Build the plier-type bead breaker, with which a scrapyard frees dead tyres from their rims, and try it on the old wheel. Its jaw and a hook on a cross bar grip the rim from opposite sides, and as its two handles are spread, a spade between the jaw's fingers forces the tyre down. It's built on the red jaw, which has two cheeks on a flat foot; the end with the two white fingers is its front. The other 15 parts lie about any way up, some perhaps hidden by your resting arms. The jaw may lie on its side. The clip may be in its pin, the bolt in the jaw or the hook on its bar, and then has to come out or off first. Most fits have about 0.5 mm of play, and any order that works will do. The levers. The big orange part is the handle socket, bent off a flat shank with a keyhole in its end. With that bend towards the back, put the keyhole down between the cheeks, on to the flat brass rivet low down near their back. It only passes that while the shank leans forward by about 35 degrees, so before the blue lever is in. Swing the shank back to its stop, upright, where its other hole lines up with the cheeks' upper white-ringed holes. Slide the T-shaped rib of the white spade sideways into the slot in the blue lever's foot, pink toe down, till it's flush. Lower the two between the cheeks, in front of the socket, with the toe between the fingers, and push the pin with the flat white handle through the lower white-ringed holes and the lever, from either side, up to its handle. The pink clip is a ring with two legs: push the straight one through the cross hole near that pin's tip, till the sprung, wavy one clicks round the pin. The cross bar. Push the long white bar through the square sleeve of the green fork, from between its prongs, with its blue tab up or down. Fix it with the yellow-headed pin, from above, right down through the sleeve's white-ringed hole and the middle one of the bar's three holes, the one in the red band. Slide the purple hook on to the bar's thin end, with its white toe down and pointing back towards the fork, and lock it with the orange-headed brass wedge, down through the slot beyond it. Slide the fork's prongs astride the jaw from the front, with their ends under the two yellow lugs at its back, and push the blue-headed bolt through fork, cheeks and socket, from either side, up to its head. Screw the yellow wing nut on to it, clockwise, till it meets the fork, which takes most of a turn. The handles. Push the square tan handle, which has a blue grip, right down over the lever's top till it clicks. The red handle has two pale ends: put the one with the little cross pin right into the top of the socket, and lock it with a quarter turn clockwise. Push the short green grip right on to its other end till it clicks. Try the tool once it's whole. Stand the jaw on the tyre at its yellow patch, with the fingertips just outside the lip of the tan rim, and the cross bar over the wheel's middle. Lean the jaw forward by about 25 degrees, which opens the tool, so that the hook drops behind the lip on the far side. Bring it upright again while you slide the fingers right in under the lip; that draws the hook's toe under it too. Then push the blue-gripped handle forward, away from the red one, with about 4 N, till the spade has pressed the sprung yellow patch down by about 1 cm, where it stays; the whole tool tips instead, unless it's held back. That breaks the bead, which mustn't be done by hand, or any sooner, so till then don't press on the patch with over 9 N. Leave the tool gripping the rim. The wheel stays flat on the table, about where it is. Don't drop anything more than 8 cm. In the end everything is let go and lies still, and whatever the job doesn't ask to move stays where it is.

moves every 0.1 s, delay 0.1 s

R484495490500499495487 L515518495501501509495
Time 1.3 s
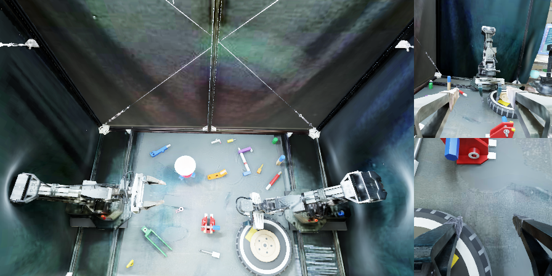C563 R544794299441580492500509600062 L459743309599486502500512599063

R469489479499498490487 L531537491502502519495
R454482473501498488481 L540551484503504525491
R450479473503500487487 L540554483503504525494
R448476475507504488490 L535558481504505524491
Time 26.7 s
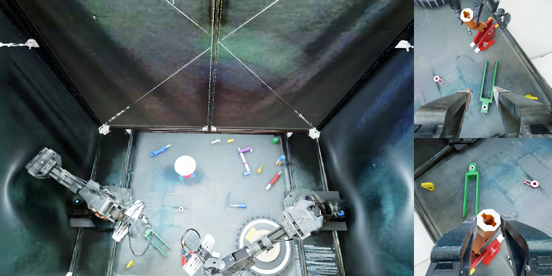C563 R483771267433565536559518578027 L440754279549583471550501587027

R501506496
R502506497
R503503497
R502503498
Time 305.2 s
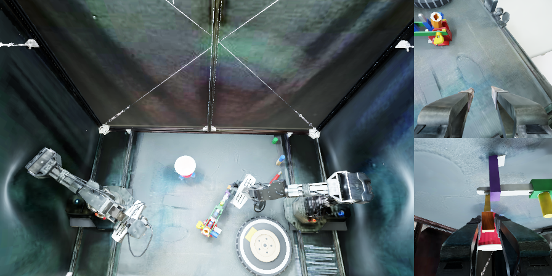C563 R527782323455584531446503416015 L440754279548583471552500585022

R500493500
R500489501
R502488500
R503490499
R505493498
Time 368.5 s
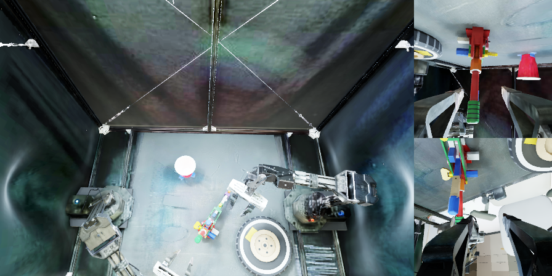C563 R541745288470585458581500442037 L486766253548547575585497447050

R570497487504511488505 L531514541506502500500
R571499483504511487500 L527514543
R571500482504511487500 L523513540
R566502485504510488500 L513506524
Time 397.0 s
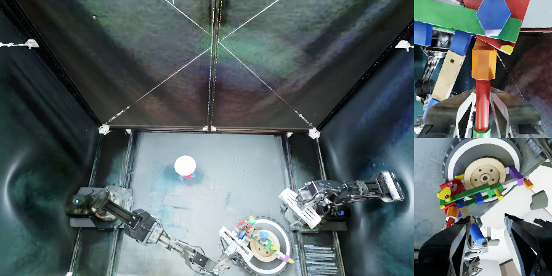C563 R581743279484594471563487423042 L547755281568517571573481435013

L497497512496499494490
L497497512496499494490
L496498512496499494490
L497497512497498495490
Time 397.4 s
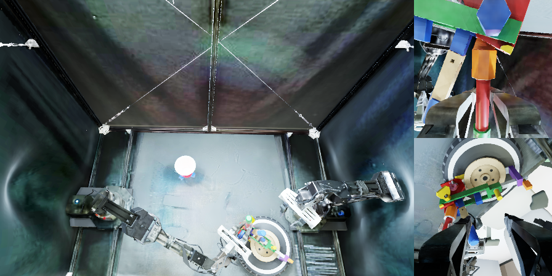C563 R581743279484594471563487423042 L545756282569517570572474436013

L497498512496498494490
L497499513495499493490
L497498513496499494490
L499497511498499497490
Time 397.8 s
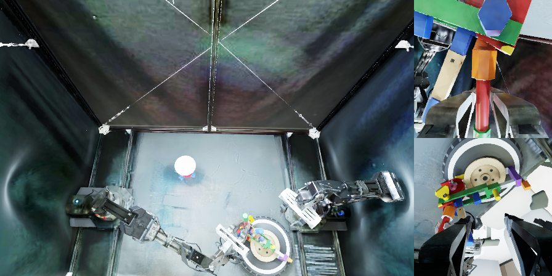C563 R581743279484594471563487423042 L543757284570516570570467437013

L501495508
L501496508
L501495508
L501495508
L501495507
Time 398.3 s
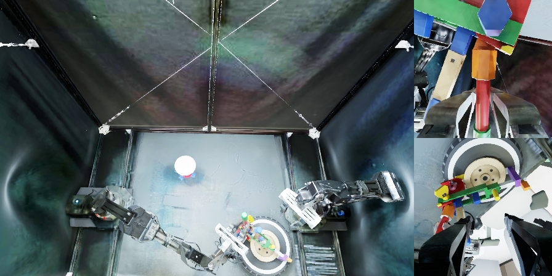C563 R581743279484594471563487423042 L543757284570517569570467437013

L501496506
L501497505
L500496504
L500496502
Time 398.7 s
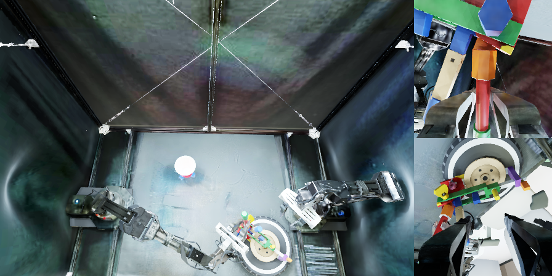C563 R581743279484594471563487423042 L543757285570517570570466437013

L500497501
L500497501
L500497501
L500497500
hold
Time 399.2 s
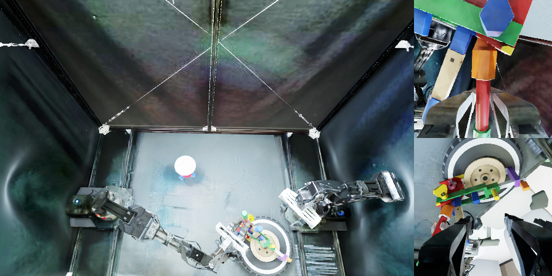C563 R581743279484594471563487423042 L543756285570516570570466438013

hold
R498484500501495500500 L498500501499500497490
R495467499502490501500 L497502503498500495490
R487472497505478502500 L495504503498501494490
R482487495507467502500 L495504503498501495490
R478500494509459502500 L497504501498501497490
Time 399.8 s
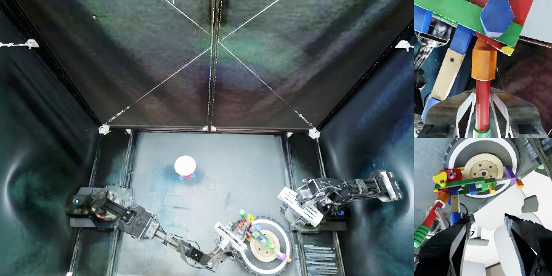C563 R578736278490596474584494446042 L541758287571514569568460438013

R476505494509457503500 L499502501
R475506495509456504500 L500502500
R475506495509456504500
R475506495510456504500
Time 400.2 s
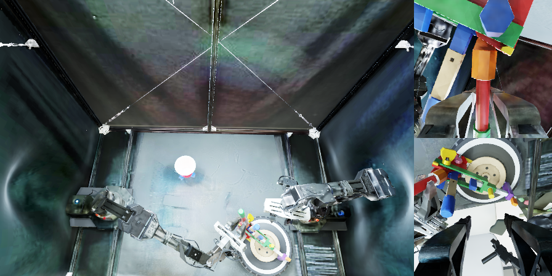C563 R571739279500598482600500499042 L541758287571514569568459439013

R475506495510456504500
R475505494510456505500 L500502499
R475504494509456505500
R474504494509456505500
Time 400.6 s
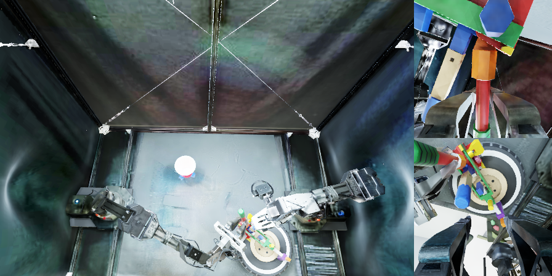C563 R564743279503600492588501547042 L541758287571514569567459439013

R473504495509456505500
R482501497506472504500
R491497498502489504500
R497495500500498503500
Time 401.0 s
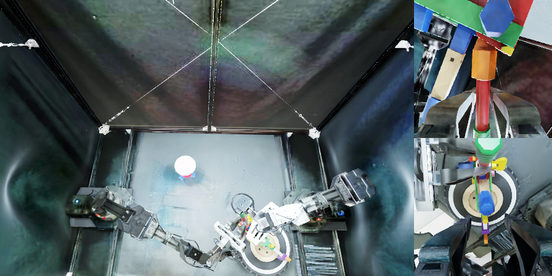C563 R558745280502600501565498576042 L541758287571514569567459439013

R498494500500499503500
R499494500
R499495499
R500495499
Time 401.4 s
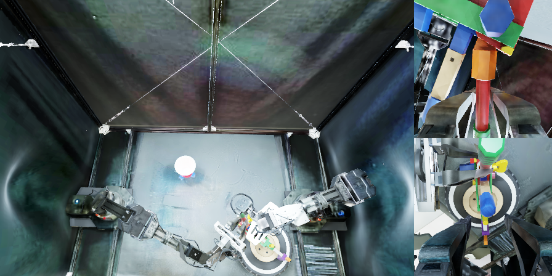C563 R557745280501600501564498576042 L541758287571514569567459439013

R500496500
R500497500
R500498500
hold
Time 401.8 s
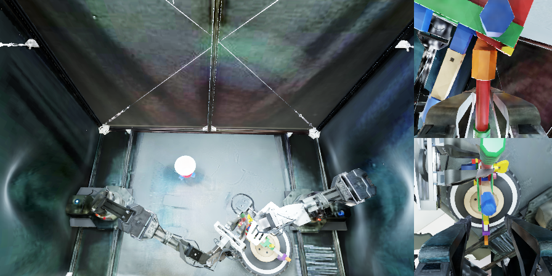C563 R557744280500600501564499577042 L541758287571514569567459439013

hold
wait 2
R499510503 L500502500
R497518505 L500503499
R498525505 L500504500
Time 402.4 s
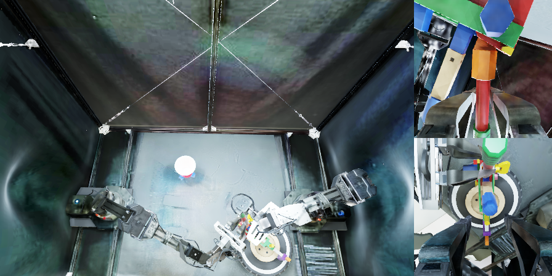C563 R556745279498600500563501578042 L541758287571514569567459439013

R500526506 L500503501
R501525506 L500504500
R501524506 L500503500
R501517506 L500503500
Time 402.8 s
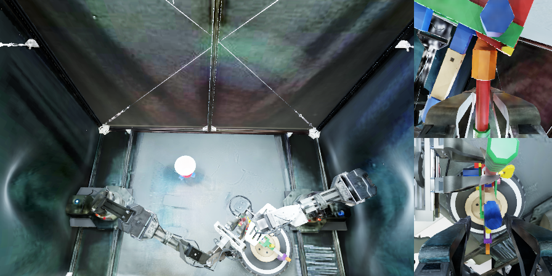C563 R556753280498600500563501578042 L541758287571514569567458439013

R502511506 L500503500
R503507505 L500503500
R503506505 L501503500
R502506505 L500502501
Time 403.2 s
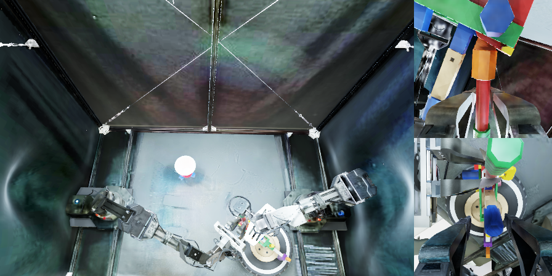C563 R556754280498600500563501578042 L541758287571514569567458439013

R502505505 L500503500
R502504504
R501502503 L500502500
R501501501 L500502500
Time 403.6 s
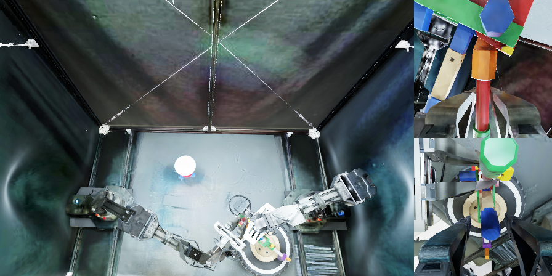C563 R556755281499600501564500577042 L541758287571514569567458439013

L500502500
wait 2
R500501500501500500460
R500500500501500500460
R500500500500500500473
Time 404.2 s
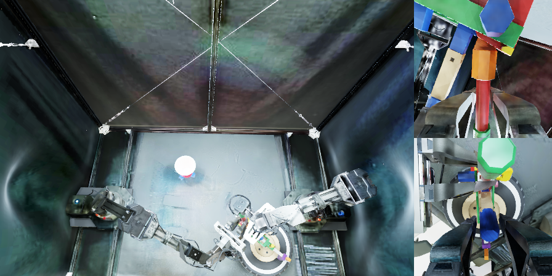C563 R556755281499600501564500577022 L541758287571514569567458439013

R501501499500499500480
R500500499500499500480
R500500499500500500480
R504500496502500504490 L500502500
R509500492505500507490
R511499489506499509490
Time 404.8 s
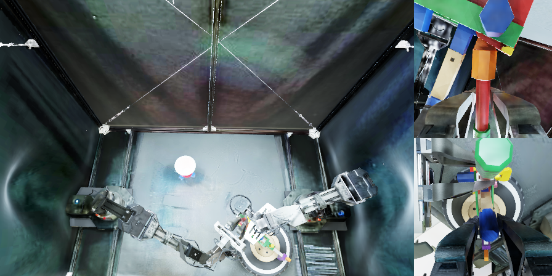C563 R557755281496600504565500576022 L541758287571514569567458439013

R512501489507499509490
R512503489507499509490
R512504488507499509490 L499502500
R512505489508499508490
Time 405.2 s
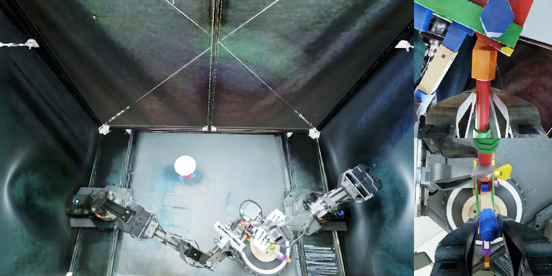C563 R561756277484598512565501576022 L541758287572513569567459438013

R512505489508499508490 L499502501
R512506488508498509490 L499503501
R512507489508498509490
R512507489508498509490
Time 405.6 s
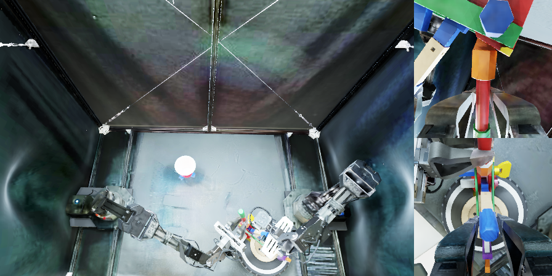C563 R566758274472593522565501576022 L541758287571513569567459438013

R511507490508499508490
R507506493505499505490
R504503496503499502490
R501502498
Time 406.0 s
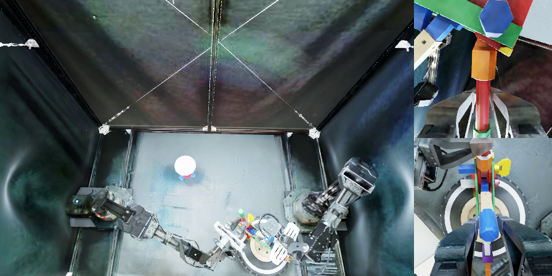C563 R568759272467591526564502576022 L541758287571513569567459438013

R501502498
R501502498
R501502498
R501502498
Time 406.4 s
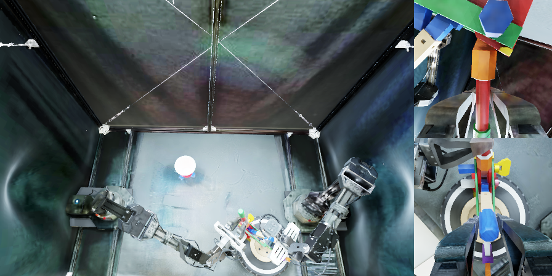C563 R568759272466590527564501577022 L541758287571513569567458438013

R500501498
R501502499
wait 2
R496498503496500495490
R491495508493501492490
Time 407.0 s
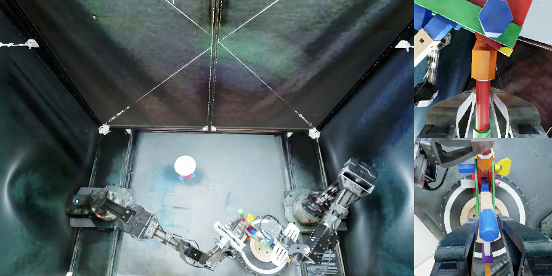C563 R568759272467591527563500578022 L541758287571513569567459439013

R487493511490502489490
R486493512489503489490
R490494507492502493522 L501498500
R495497502496502497522 L501498500
